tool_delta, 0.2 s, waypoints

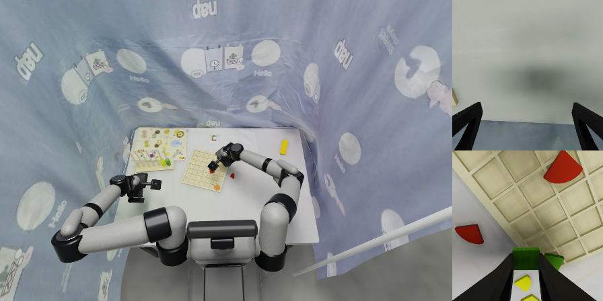R 1 1206 628, 0 100 1, -68 -1 74, 24. L -389 1109 427, 3 100 2, 1 2 -100, 89. Camera 1250, 0 86 51, 100 0 0

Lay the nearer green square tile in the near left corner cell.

R566526500501501508497 L500500500500500500499
